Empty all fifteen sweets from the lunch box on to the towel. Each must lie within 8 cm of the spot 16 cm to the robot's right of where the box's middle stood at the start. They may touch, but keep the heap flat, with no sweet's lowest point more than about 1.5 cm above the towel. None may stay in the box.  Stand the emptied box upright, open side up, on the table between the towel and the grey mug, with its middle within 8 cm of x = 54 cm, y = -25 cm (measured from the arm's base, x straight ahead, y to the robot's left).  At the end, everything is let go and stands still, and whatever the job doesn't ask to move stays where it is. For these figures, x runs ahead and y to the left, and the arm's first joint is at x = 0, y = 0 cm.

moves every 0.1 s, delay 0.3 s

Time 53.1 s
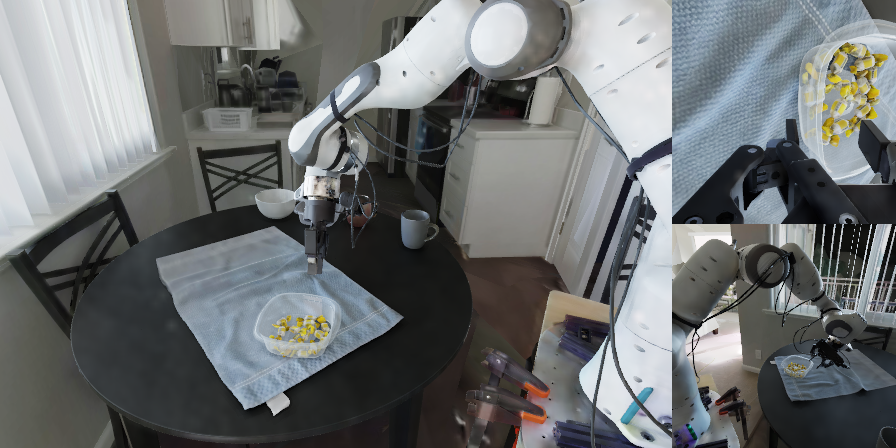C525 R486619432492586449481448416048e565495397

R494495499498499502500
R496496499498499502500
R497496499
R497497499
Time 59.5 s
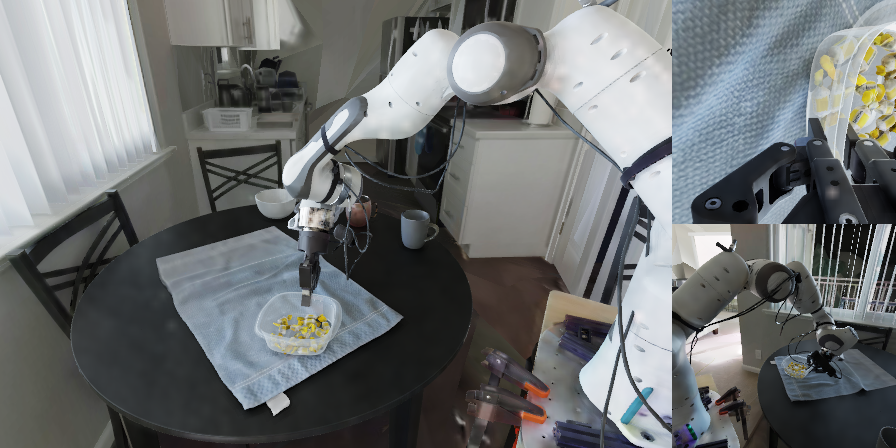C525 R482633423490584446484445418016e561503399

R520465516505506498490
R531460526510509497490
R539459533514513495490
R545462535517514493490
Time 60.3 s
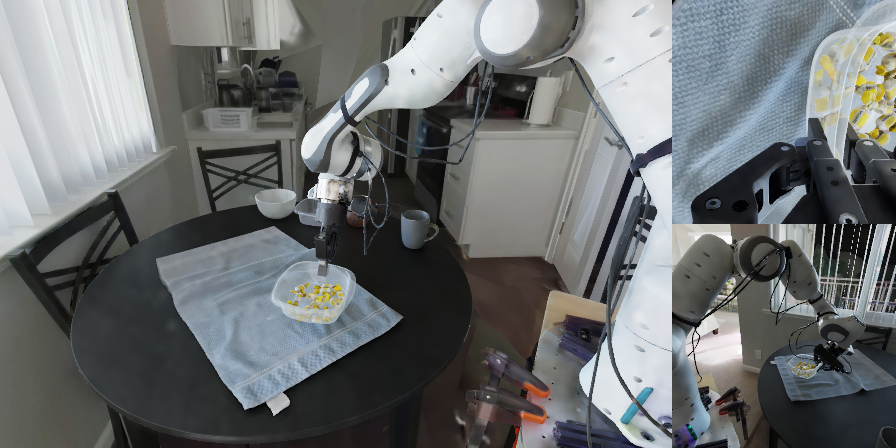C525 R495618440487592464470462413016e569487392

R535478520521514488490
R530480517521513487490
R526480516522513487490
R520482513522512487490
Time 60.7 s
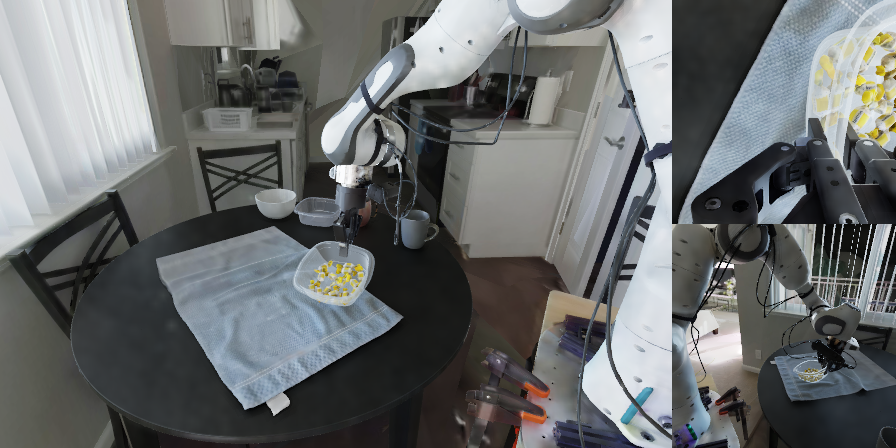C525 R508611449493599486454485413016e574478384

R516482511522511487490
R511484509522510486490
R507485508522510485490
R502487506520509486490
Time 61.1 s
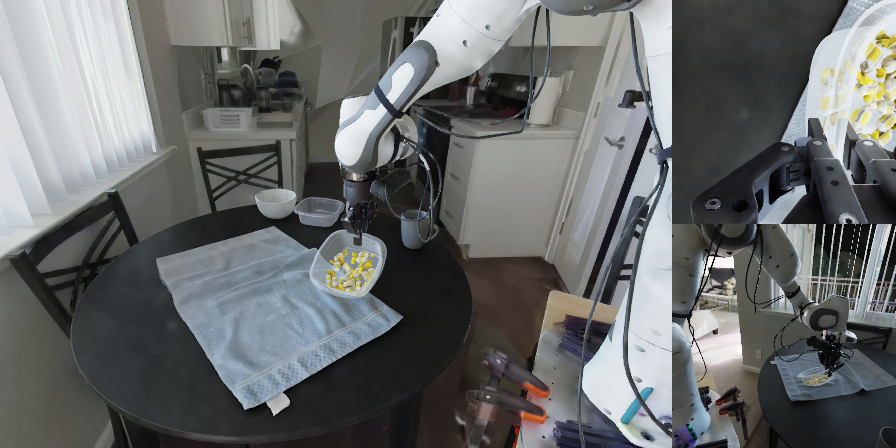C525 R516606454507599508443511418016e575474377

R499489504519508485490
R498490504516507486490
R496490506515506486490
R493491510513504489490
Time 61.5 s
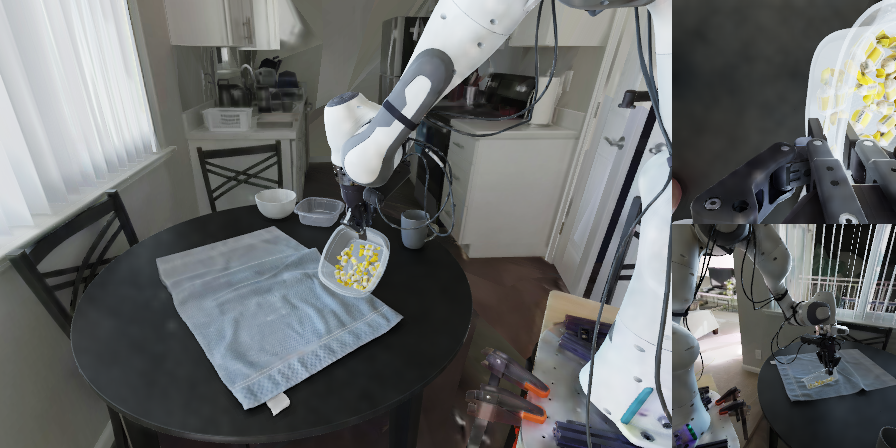C525 R518603454522594526440534428016e573473370

R492491512511503490490
R492493513509502493490
R493494514507501494490
R494494514505501496490
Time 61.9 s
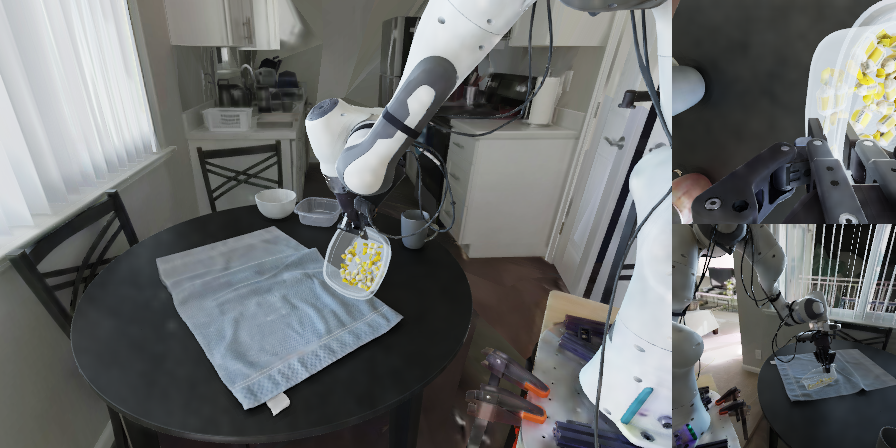C525 R518601452532589534440546435016e571473367

R494494513504500496490
R494494512504500496490
R493495511504500497490
R493495510504500497490
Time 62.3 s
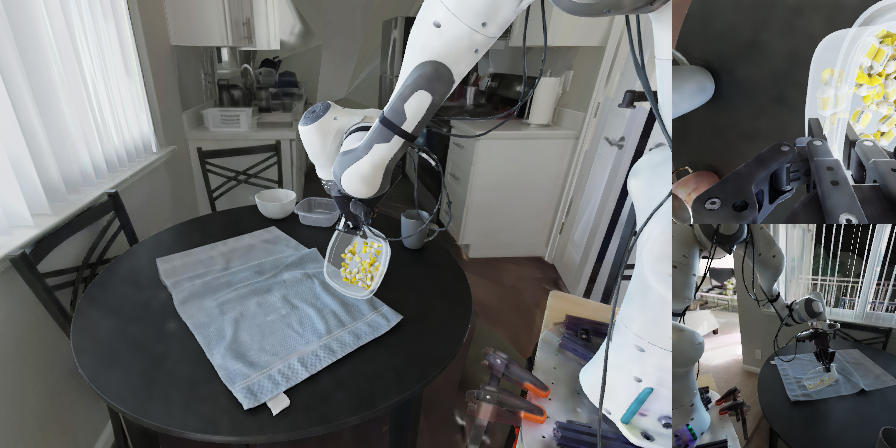C525 R518601453534587536440549436016e570474366

R493495510504500497490
R493495510504500497490
R493495510504500497490
R493495510504500497490
R494497509503500497490
R495499506502500498490
R497501503
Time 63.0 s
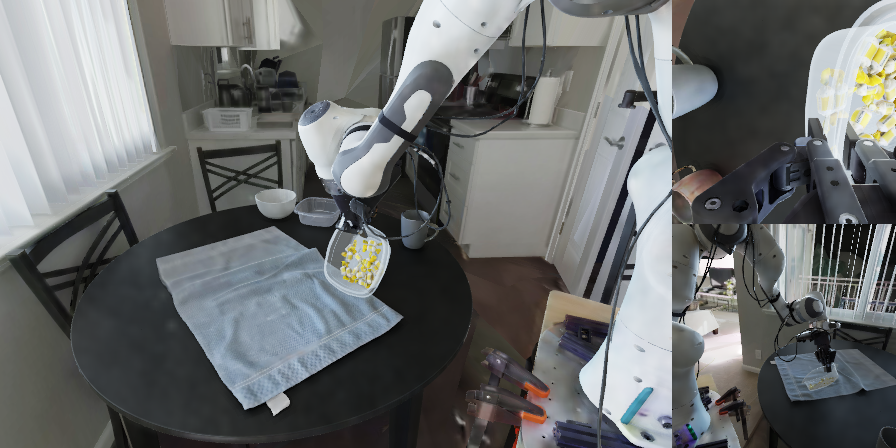C525 R518600454534586537441551437016e569475366

R498501501
hold
hold
hold
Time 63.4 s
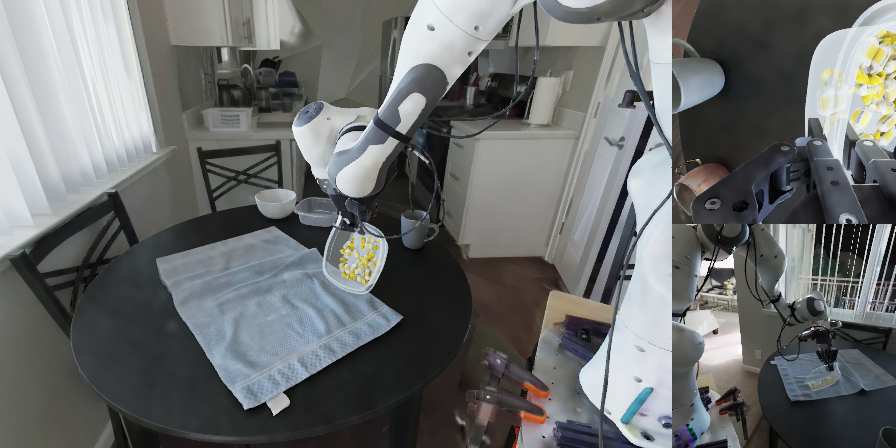C525 R517600455535585539442552438016e568476366

hold
R496503497506500494490
R491505494511500490490
R487506490513499488490
R483507488513499488490
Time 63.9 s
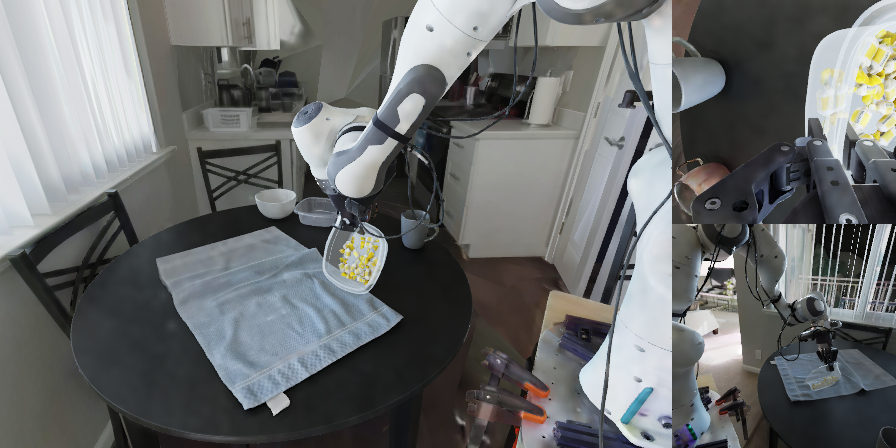C525 R517599455537584539442554439016e566477365

R485504490512500489490
R487500494512500490490
R489497497511500490490
R491496498510500491490
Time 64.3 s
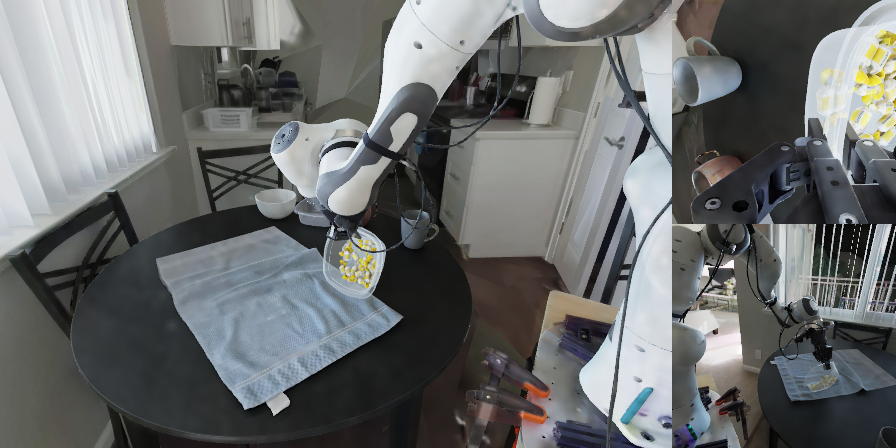C525 R513601450546574550450567446016e561481361

R493497499509500492490
R494497500508500492490
R496498501508500492490
R497498501508500492490
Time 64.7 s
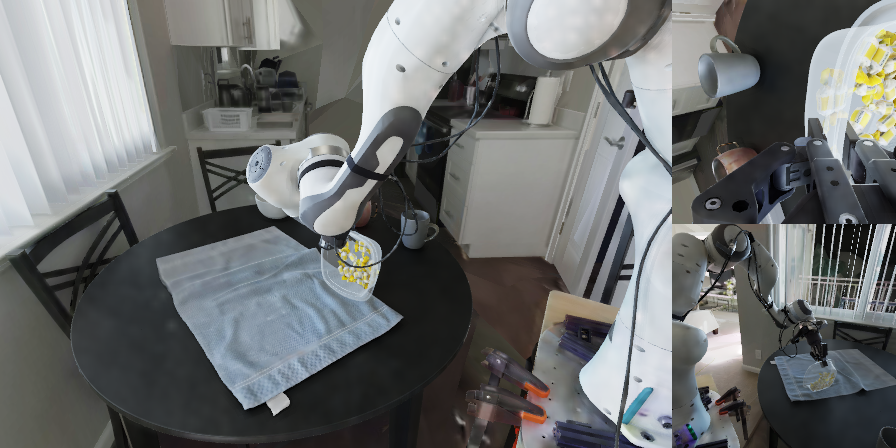C525 R510600448552564557456577453016e555486357

R498499501507500493490
R498499501507500493490
R498499502506500493490
R498499502506500493490
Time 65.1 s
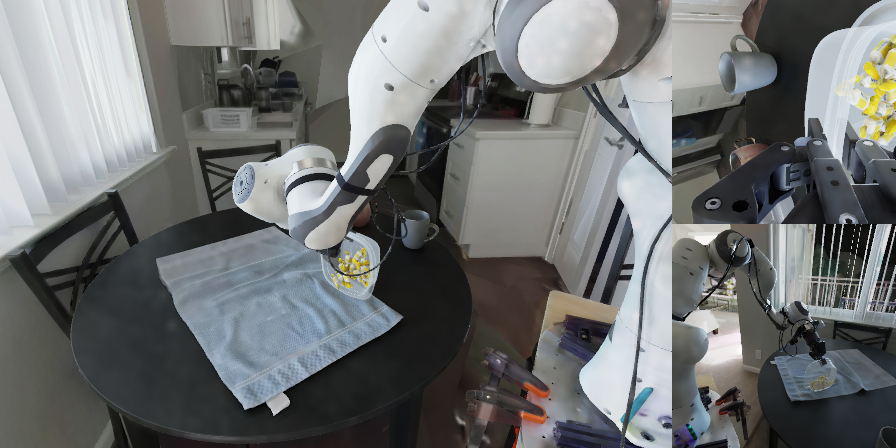C525 R509599447556555561462583460016e552490354

R498500502506500494490
R498501501506500494490
R498501501506500494490
R499501501506500493490
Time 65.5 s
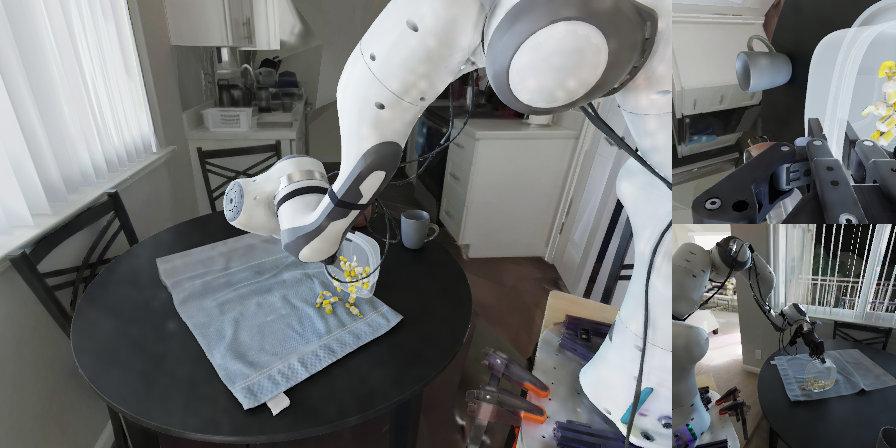C525 R508599446560548565467588465016e549494352

R498501501506499493490
R498501501506499493490
R498501501506500493490
R499501501506500493490
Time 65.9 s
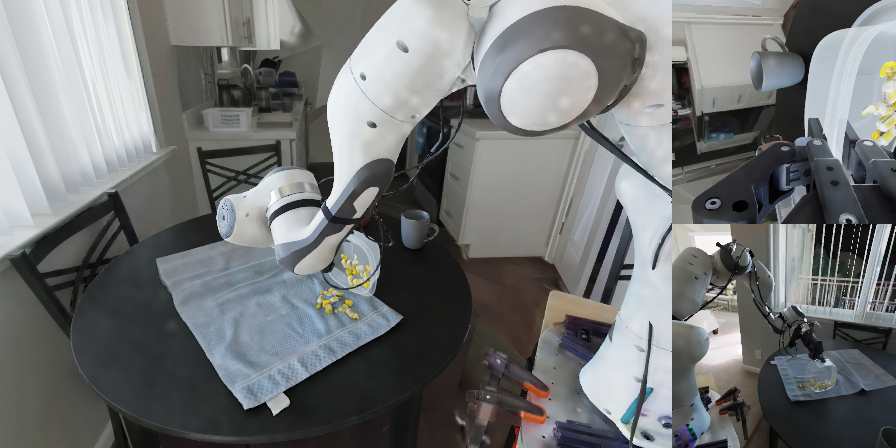C525 R507598446562540567472592471016e546498350

R498500501507500493490
R497499500507500493490
R497498500507500492490
R496496499507500492490
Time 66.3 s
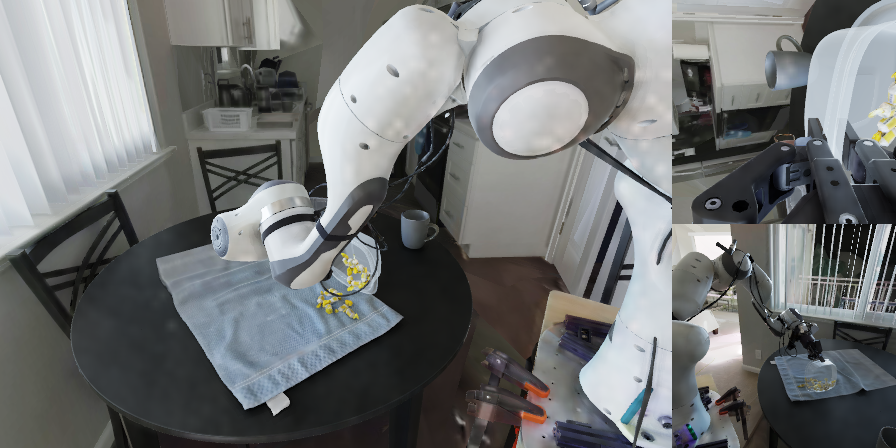C525 R507598445564532570478595477016e544503348

R496494499507500492490
R496493499507500492490
R496491499506500493490
R497490500505500494490
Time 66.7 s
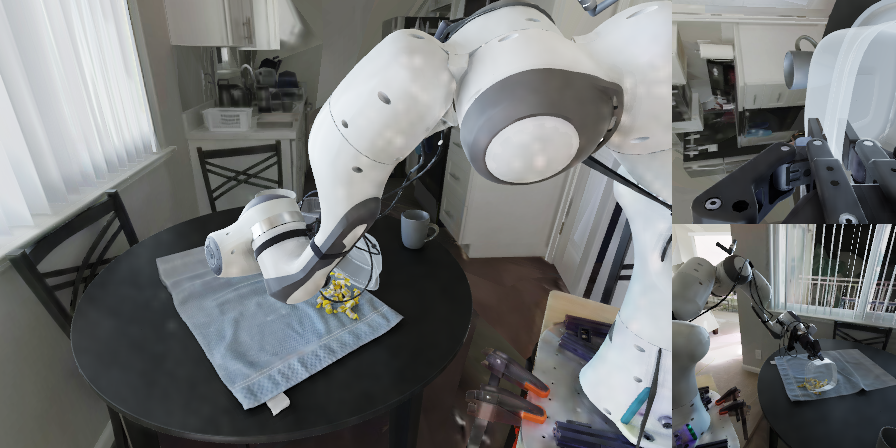C525 R506596444566521572485598485016e541508346

R498491501504500495490
R499492501502500496490
R500496502501500497490
R501499502
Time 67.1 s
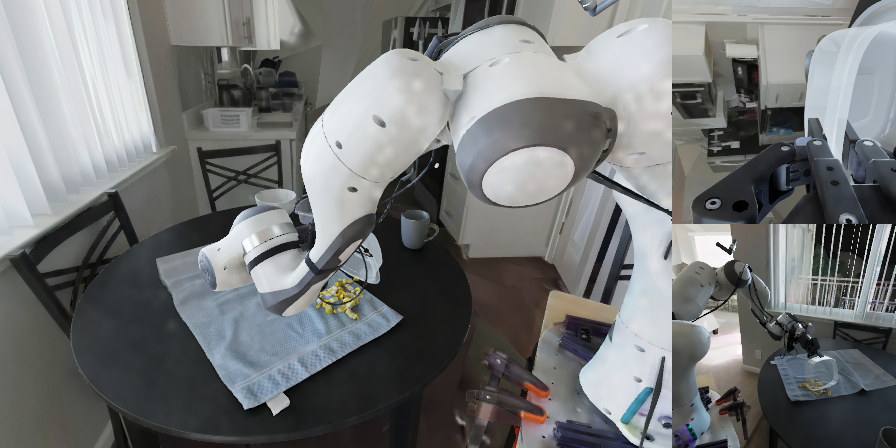C525 R504593443567512573490599492016e540511344

R502501502
R502502503
R502503502
R502503502
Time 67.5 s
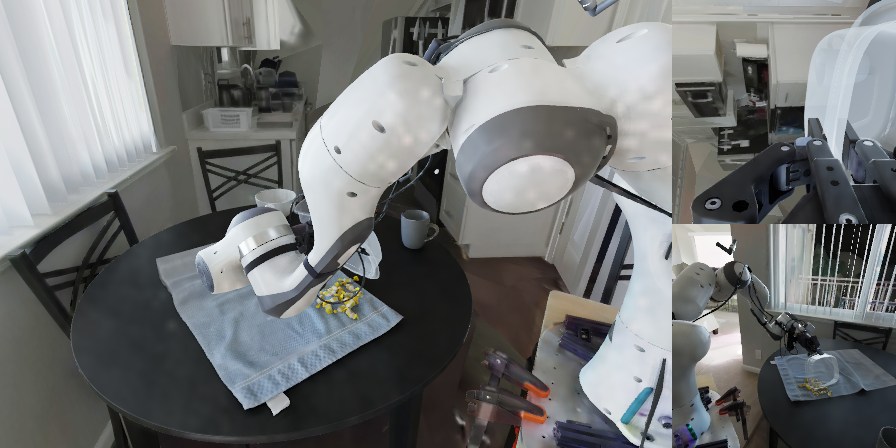C525 R504591442567510573492599494016e540512343

R502503502
R502503502
R502503502
R502503502
R501502502
R501502501
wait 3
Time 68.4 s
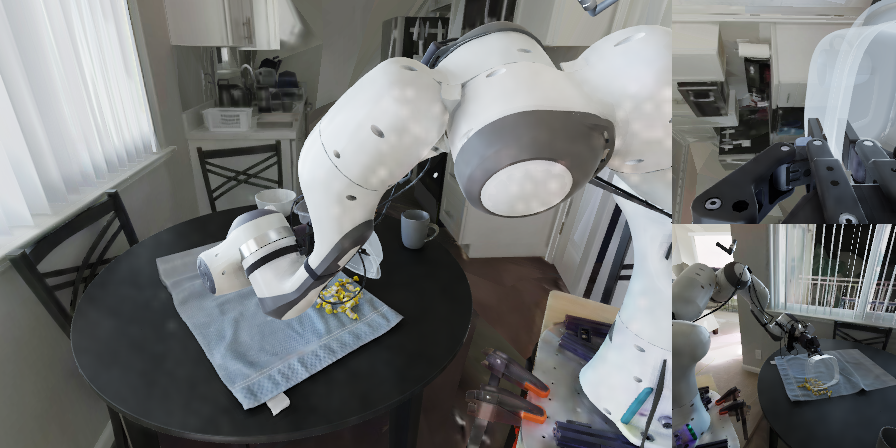C525 R504592443567509573493600494016e540513343

R504500506495500503490
R509498512492500506490
R518497522486501512490
R529496530481502517490
R539496536475504523490
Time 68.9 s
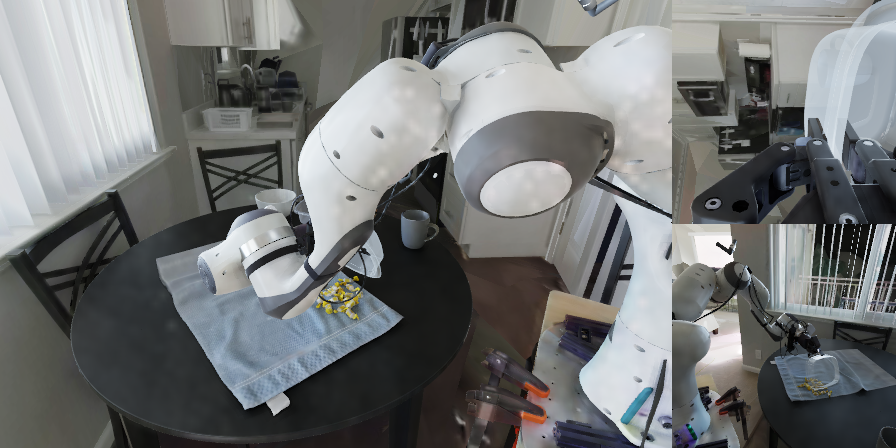C525 R504591444567509574493600493016e540511345

R546497537472505527490
R550501534470507529490
R550505529470507530490
R548512523471508531490
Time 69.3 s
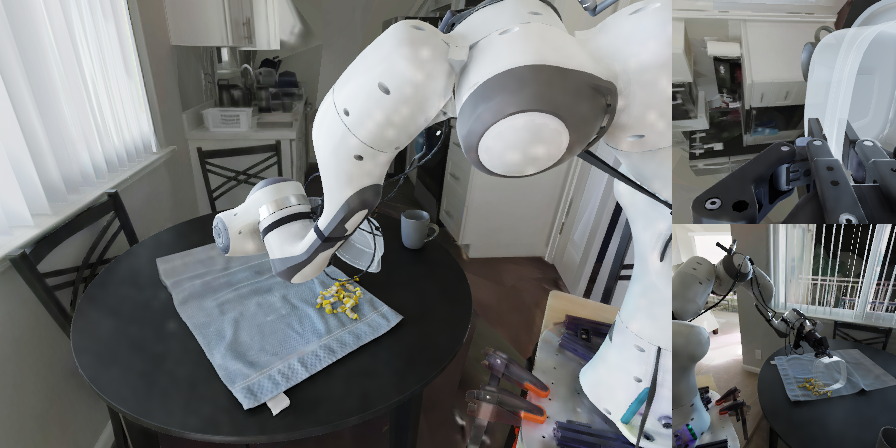C525 R510590457565530569479595479016e545501352

R545516519473508531490
R542522514475509531490
R539525510476509531490
R536525506478510531490
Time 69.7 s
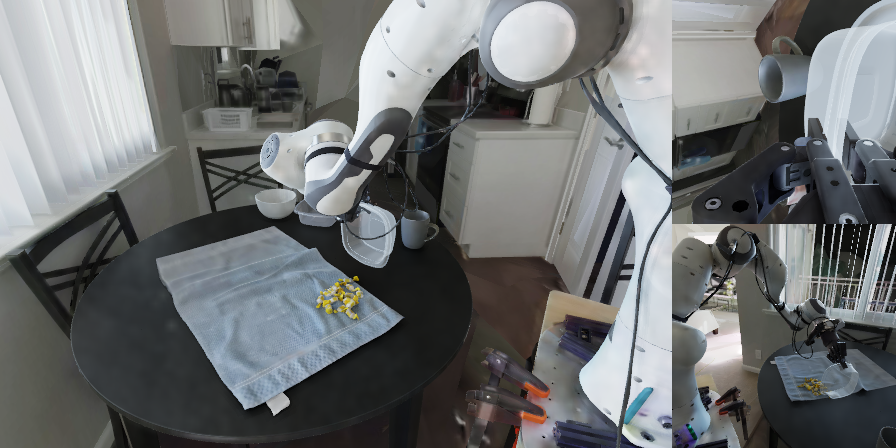C525 R525591472558563551452578459016e557486365

R534523504479511531490
R531521500481511532490
R529520498482512532490
R527520495484512532490
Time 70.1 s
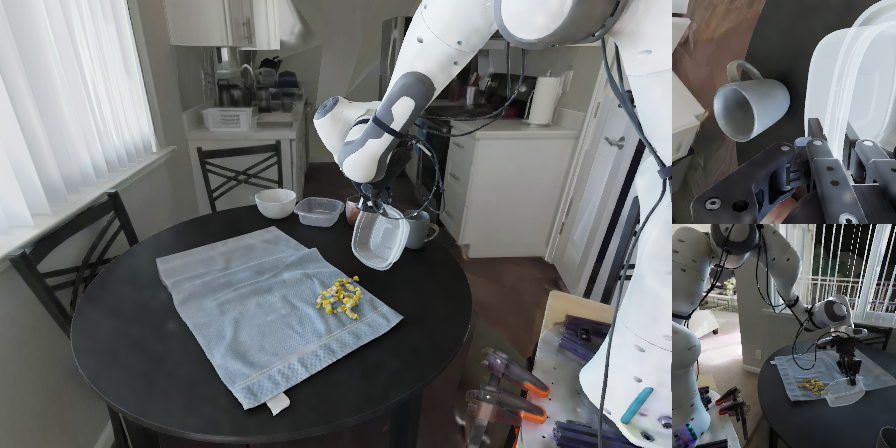C525 R538599479542586528429551451016e568479377

R525521493486512532490
R521523490487512533490
R519525488488513533490
R516527487490513533490
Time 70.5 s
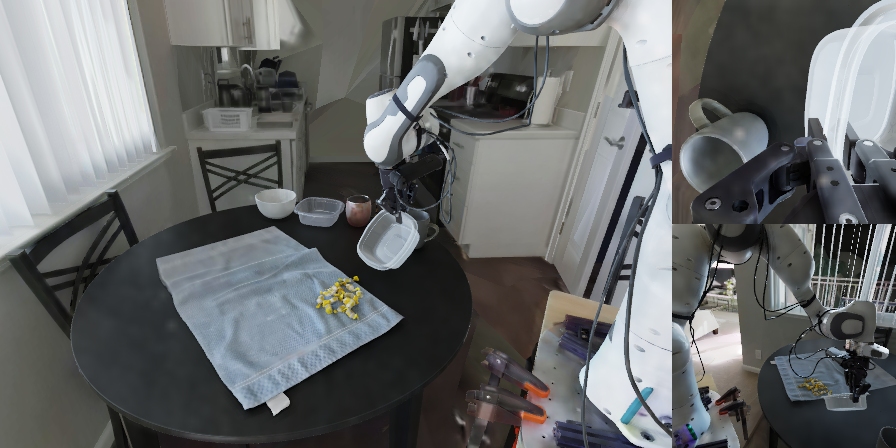C525 R548607481517598507413518455016e578477387

R514529488491512532490
R510531489493510530490
R506534491493509527490
R502535492494507523490
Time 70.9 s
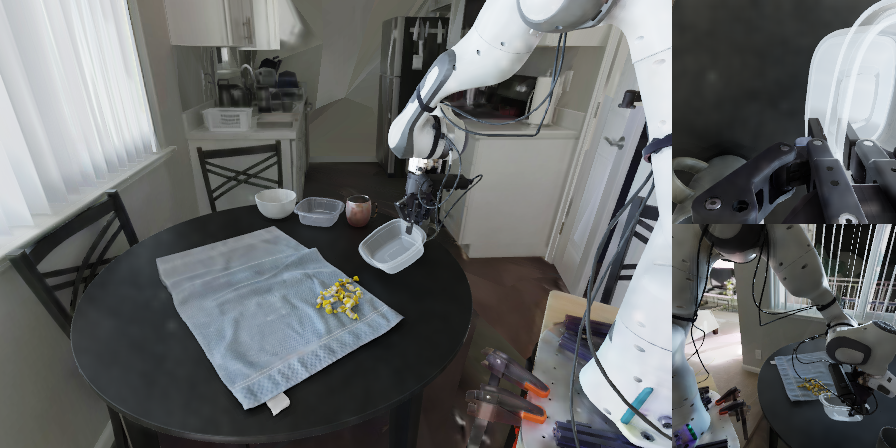C525 R554616479483598492408482466016e587478396

R497535493494505520490
R494529496496503515490
R492524500497502511490
R492516502498501507490
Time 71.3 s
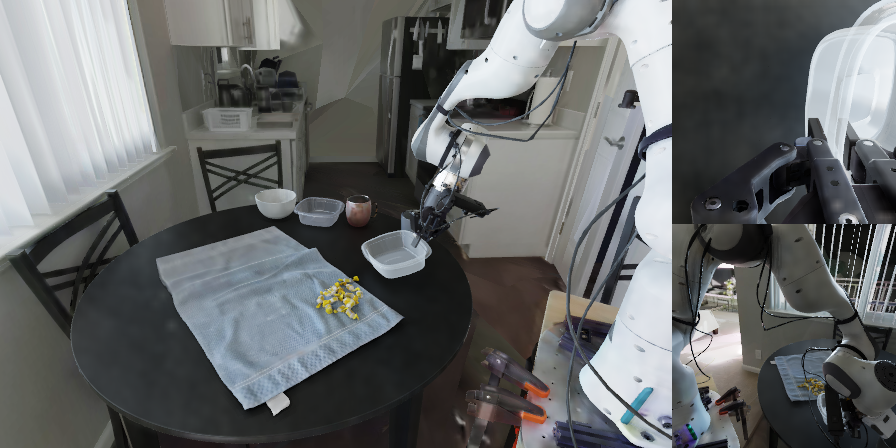C525 R557626476459590488413457474016e594482404

R493511503499501504490
R494506503499502503490
R496504501
R497504500
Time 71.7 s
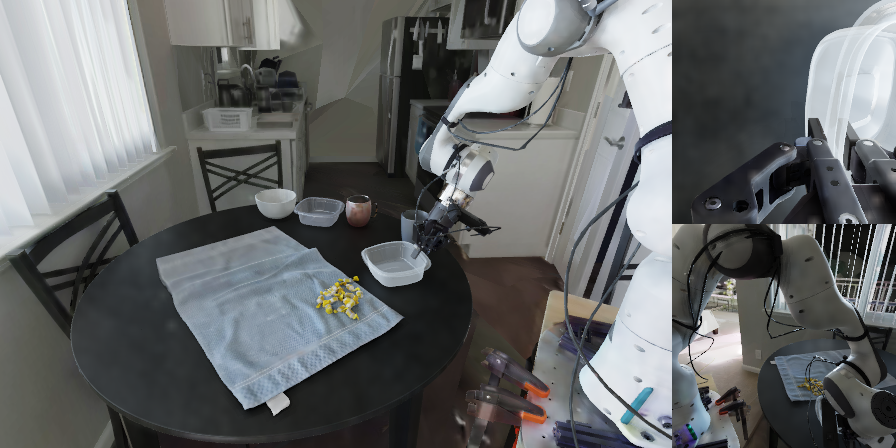C525 R556633476452586486417449475016e595486410

R498504499
R499503499
R499503499
R499503499
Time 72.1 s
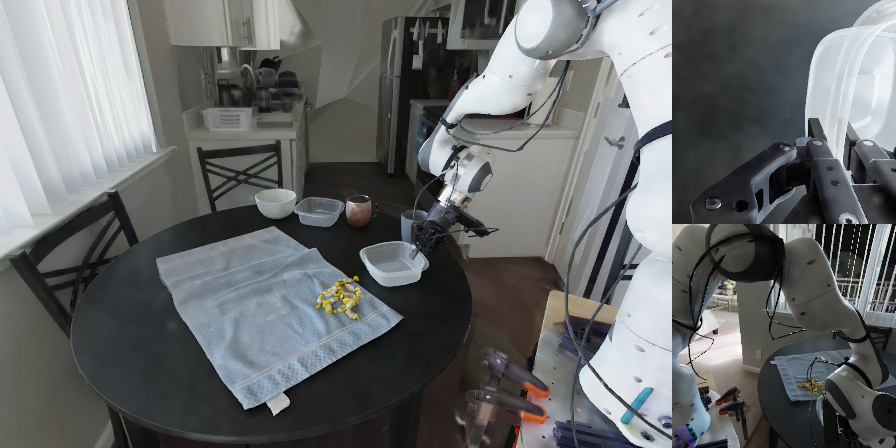C525 R555633477451586486418449475016e595487410

R499503499
R499503499
R500503499
R500502500
R501502500
R501502500
R501502500
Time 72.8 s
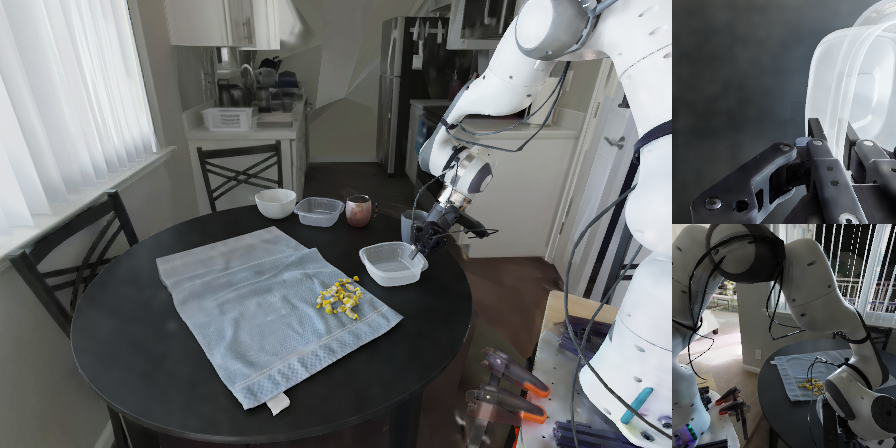C525 R555633477450585486418448477016e596487411

R501502500
R501502500
R501502500
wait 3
R501502500500500499533
R501502500500500499533
R501502500500500499532
R500499501501500499523
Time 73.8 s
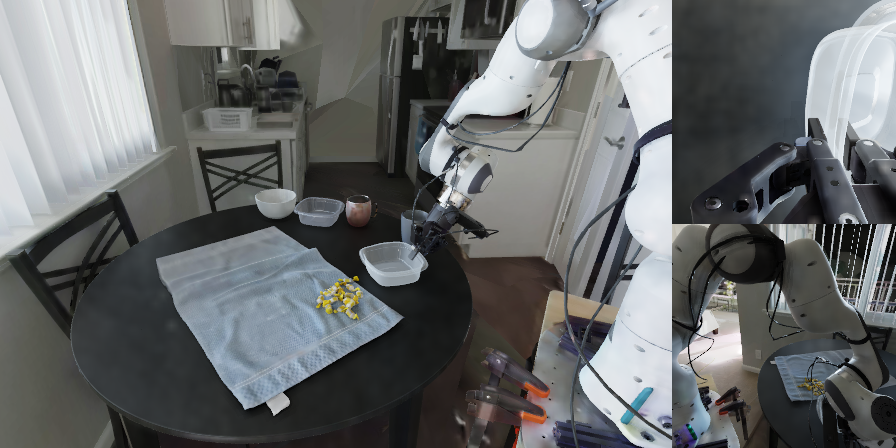C525 R555633477449585486418448477016e596488411

R500496503501500500514
R499494503502500500505
R499494503
R500495502
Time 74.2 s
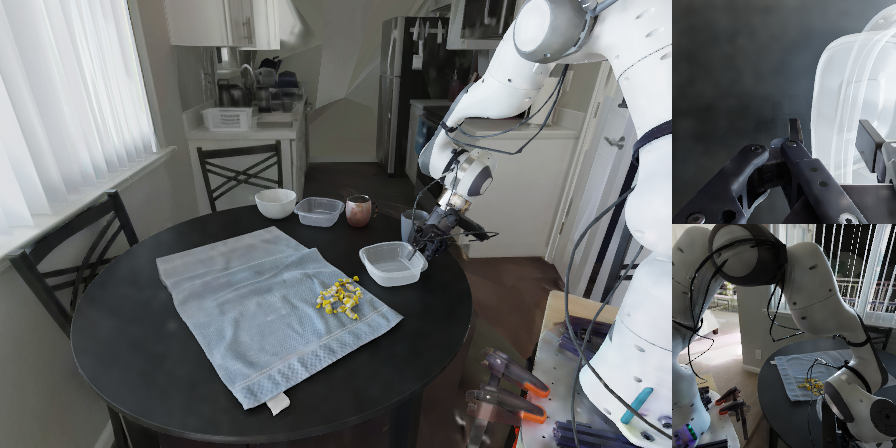C525 R555635476450585485418448478048e596488412

R500495502
R500495502
R499495502
R499495502
R499495501
R499495501
R499495500
R499495500
R499495500
R499495500
R499495500
R499495500
R499495499
R500495499
R500496499
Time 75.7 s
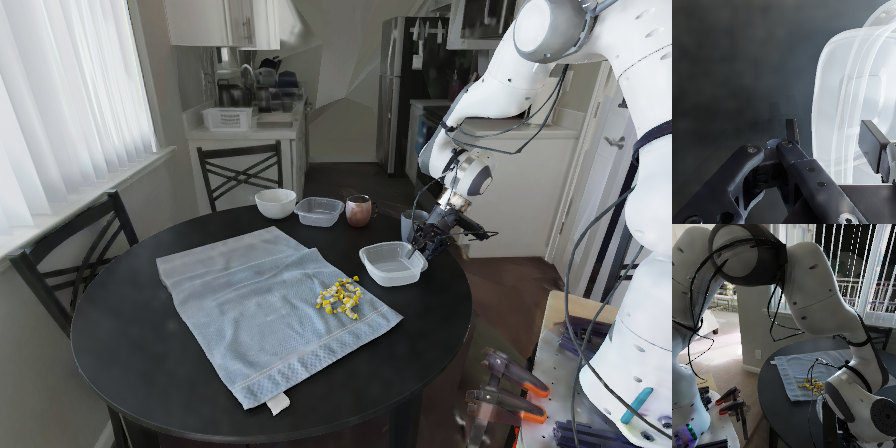C525 R555635477450585486418448477048e596488412

R500496498
R500496498
R500496498
R504489499
R507482500
R511468500501498499500
R515456498501495498500
R510451492503487496500
R503451487504480494500
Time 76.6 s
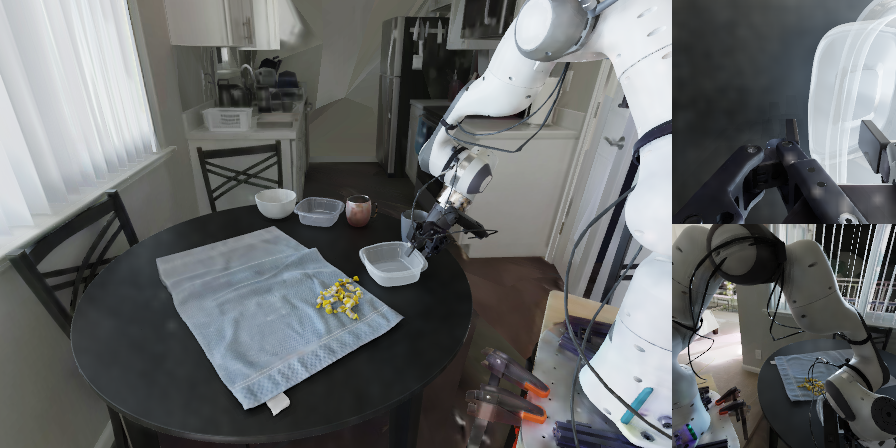C525 R556632479450586488418448476048e596486410

R494458482505475492500
R487467479506473491500
R483475478507472491488
R483481478507471491488
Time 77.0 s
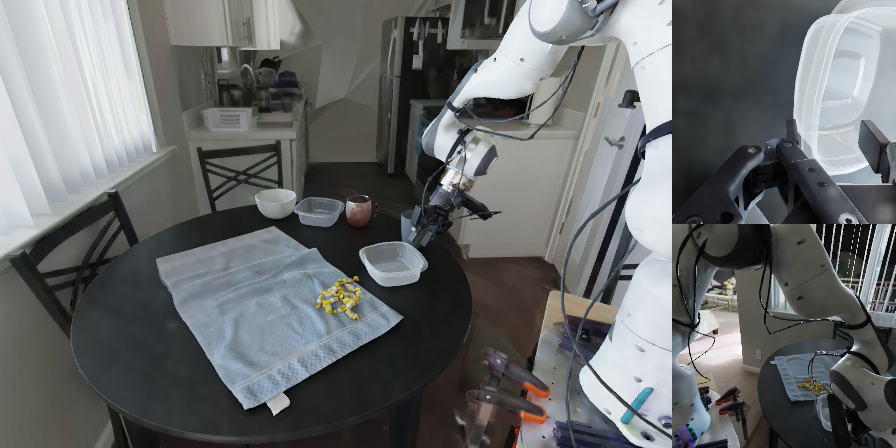C525 R557619480455588487421453459048e597481405

R483485479508470491491
R483487480508470490500
R480490481509471490500
R478491483509471491500
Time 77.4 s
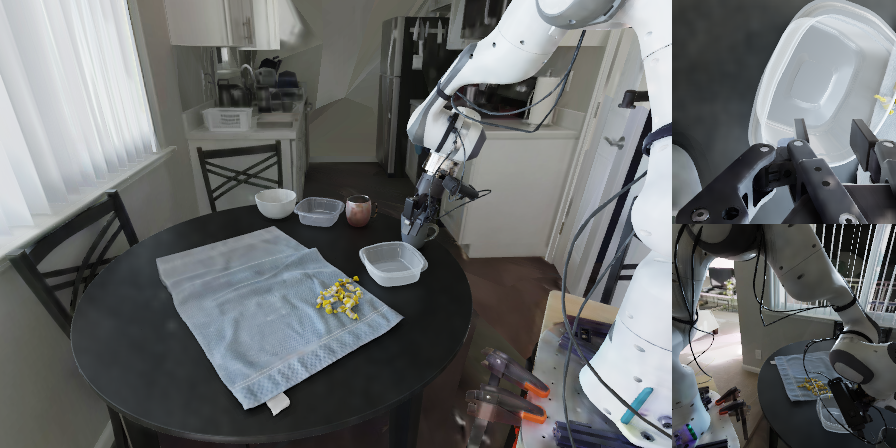C525 R549612476466593484433464435036e595477399

R474493484510471491500
R472495485510471491500
R468498485511471491500
R465500486511470491500
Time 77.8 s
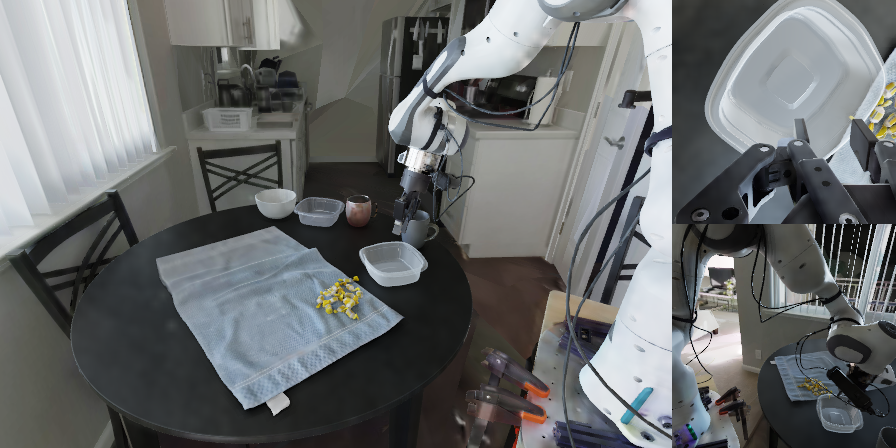C525 R540610471478596484453475415037e591475394

R460504485511470491500
R456508486511471491500
R455516487509474492500
R455523489508477492500
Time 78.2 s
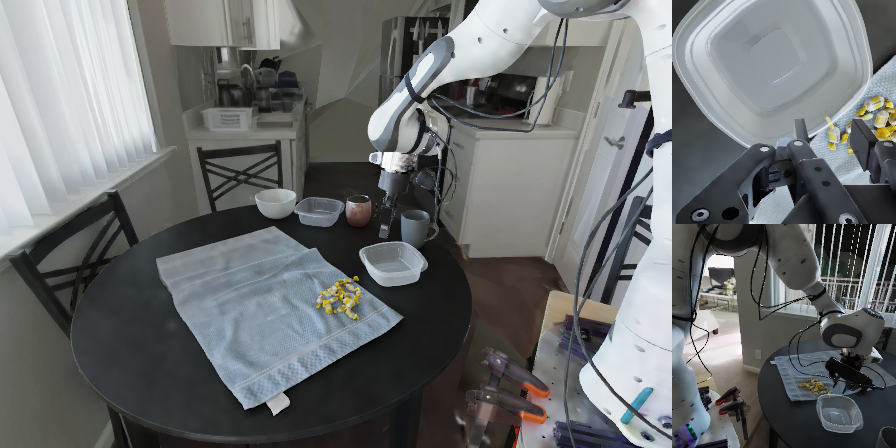C525 R528609466489599490479488403037e586475391

R463528494506483493500
R470530498505488495500
R480527503503494496500
R488523506503497497500
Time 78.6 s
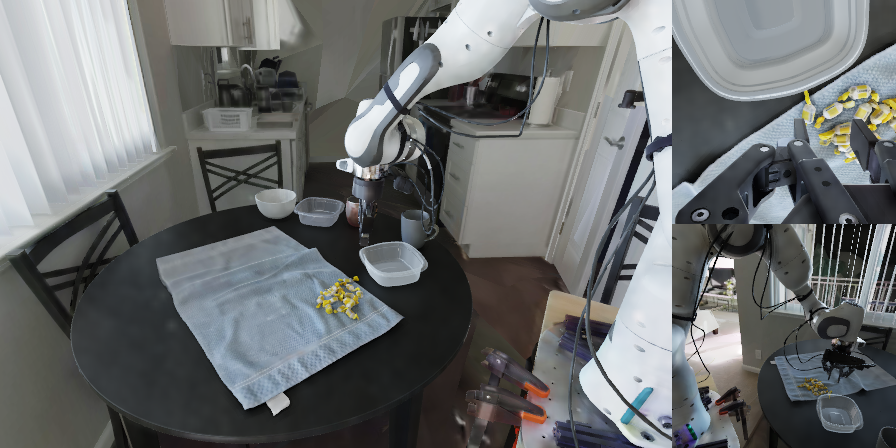C525 R514612459496600497504497400037e579477389

R494515508502499497500
R498509508502500497500
R500505507501500497500
R500504506
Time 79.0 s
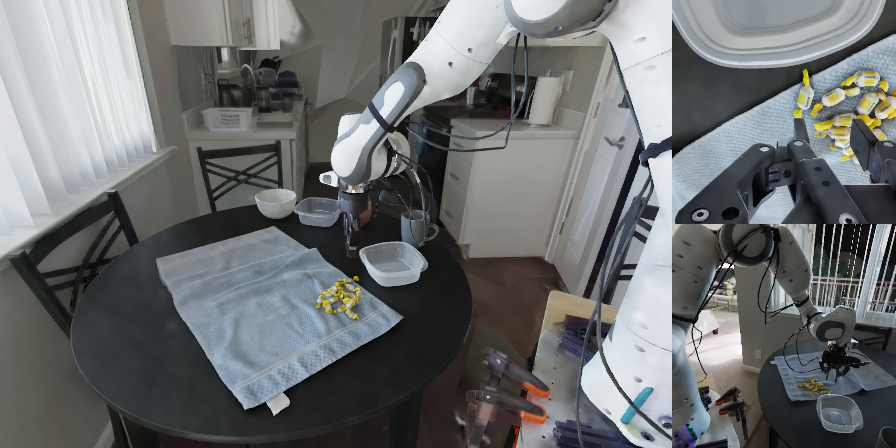C525 R508618458498600499510499401037e574481390

R501504505
R502505504501501497500
R502505504501501497500
R502505504501501497500
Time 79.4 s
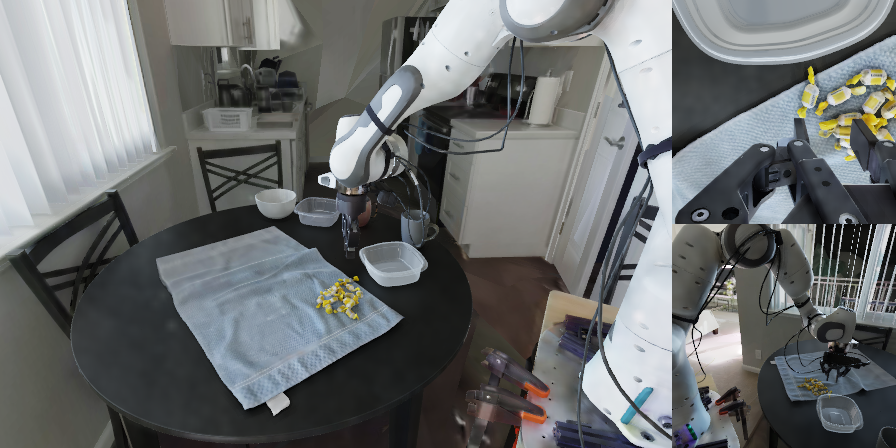C525 R508619458497600499510499401037e574482391

R502505504501501497500
R502505504501501497500
R502505504501501497500
R502504503
R502503502
R502501501
R502500501
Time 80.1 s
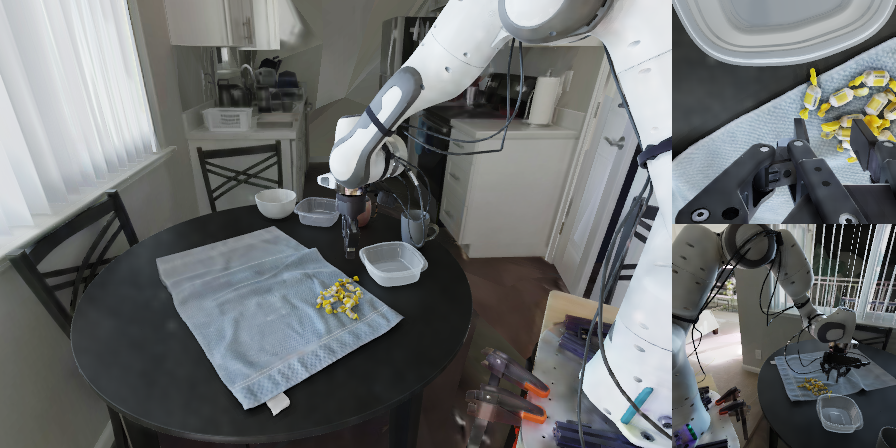C525 R508619459499600500510500400037e573483391

R502499501
R502499501
hold
hold
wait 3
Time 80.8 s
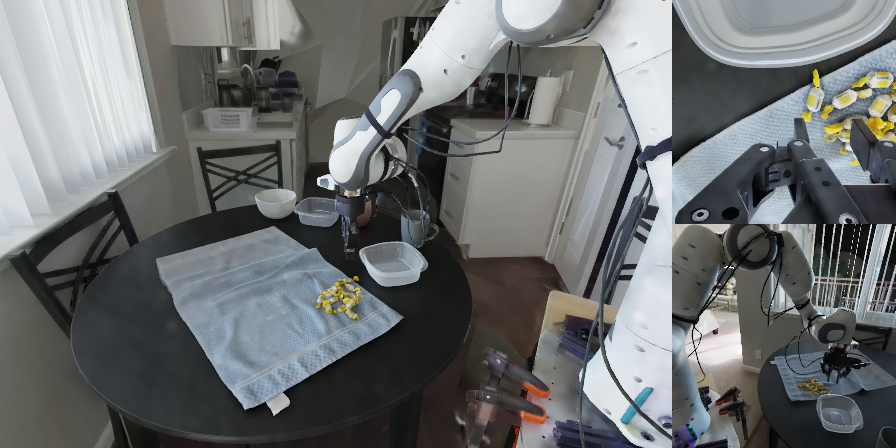C525 R508620460499600500509500400037e573483391

hold
hold
hold
R500506506500504500463
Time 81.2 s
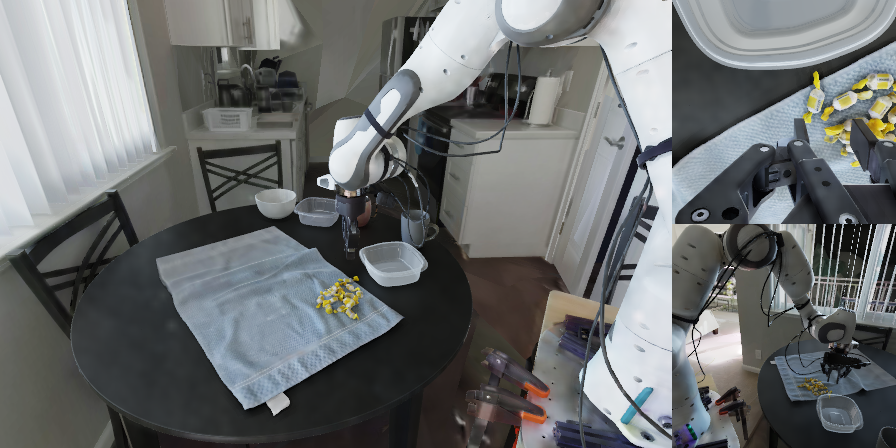C525 R508620459500600500509500400037e573483391

R501513513500508500463
R501521516500515500466
R500527517500520500476
R498532514500517501486
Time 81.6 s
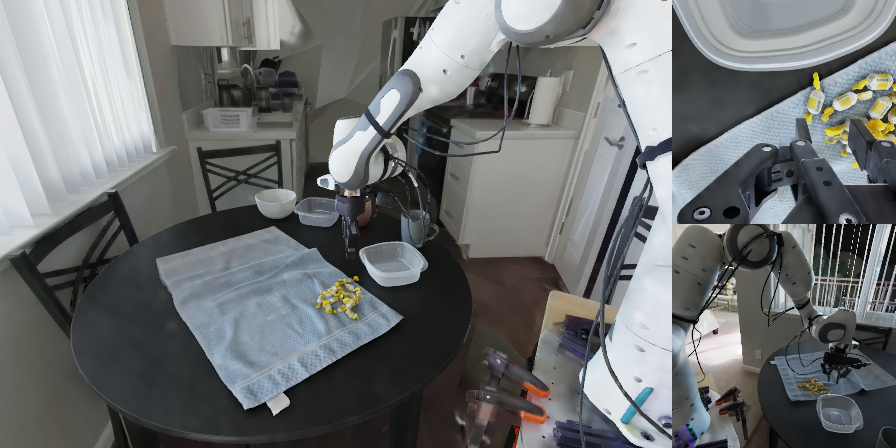C525 R509620460500600500506500400024e572484392

R495532510500513502500
R493529508500509503500
R493525506500506503500
R493521505501503503500
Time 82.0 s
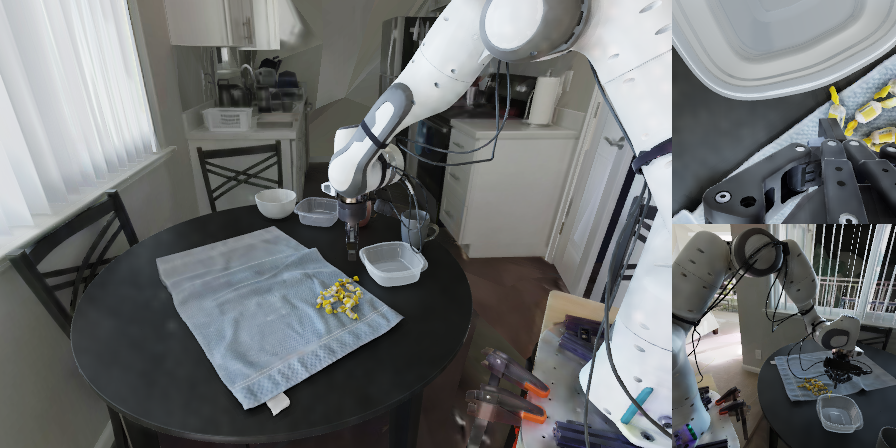C525 R511628464503600500490500400000e569489395

R493517504501502503500
R494512504501502503500
R494511503501502503500
R494510503501501504500
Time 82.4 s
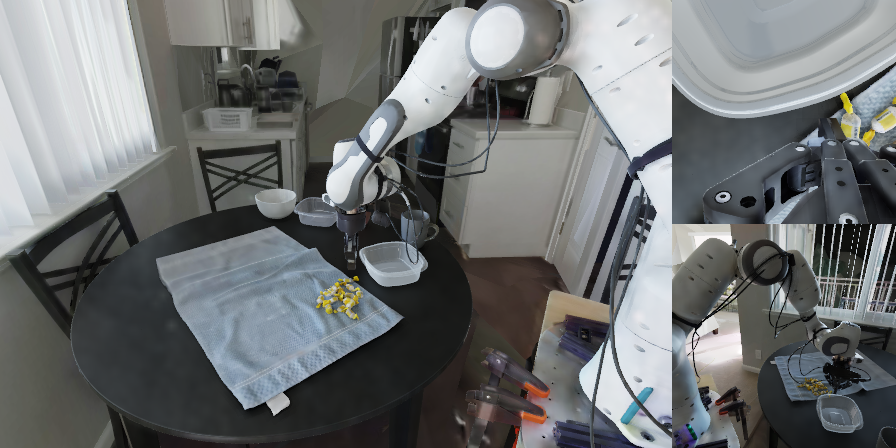C525 R510635465503600499487500401000e567493397

R494510502501501504500
R495510502501501504500
R495509501501501504500
R495507501500501503500
